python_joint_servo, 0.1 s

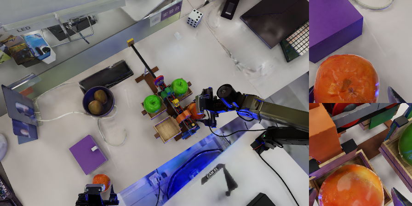R joints 22 75 44 -16 -20 -23, 306 -118 104, 44 56 -70, 79 -62 0, 82. L joints 39 96 53 -33 45 73, 319 403 53, 55 -45 -71, -63 -78 1, 83. Camera 277 158 1062, 17 -16 -97, -63 -77 1
right.servo_j([0.387, 1.303, 0.769, -0.273, -0.356, -0.394])
right.gripper.move(0.082)
left.servo_j([0.689, 1.681, 0.927, -0.579, 0.793, 1.274])
left.gripper.move(0.083)

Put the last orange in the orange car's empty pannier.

right.servo_j([0.358, 1.238, 0.778, -0.357, -0.377, -0.418])
left.servo_j([0.659, 1.699, 0.909, -0.499, 0.768, 1.213])
left.gripper.move(0.084)
